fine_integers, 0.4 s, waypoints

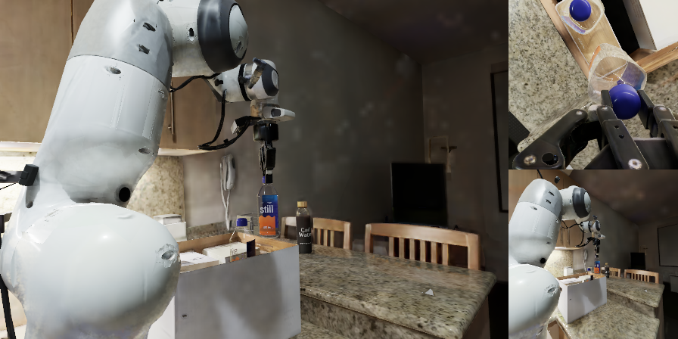R 574 258 453, -1 -1 -100, 60 80 -1, 30. Camera -91 -343 460, 71 70 3, 70 -71 -4
57389,25778,45312,-9920,-29738,155,3024

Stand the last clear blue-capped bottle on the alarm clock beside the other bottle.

57517,25881,39950,-9913,-29763,106,0
